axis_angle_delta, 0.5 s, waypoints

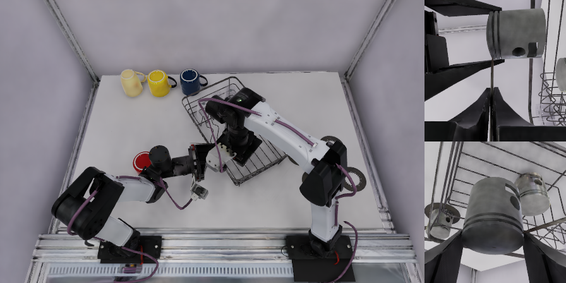R 273 -64 192, 0 0 -100, 61 79 0, 58. L 263 17 194, 19 -98 -1, 9 3 -100, 2. Camera -156 7 954, 51 3 -86, 0 -100 -3

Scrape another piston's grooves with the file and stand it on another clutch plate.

right position: -0.1 0.0 -0.2; rotation: 0.02 0.02 1.00 0.5; gripper: 1.7
left position: -0.1 -0.3 -0.3; rotation: -0.11 0.97 -0.20 2.6; gripper: 0.0
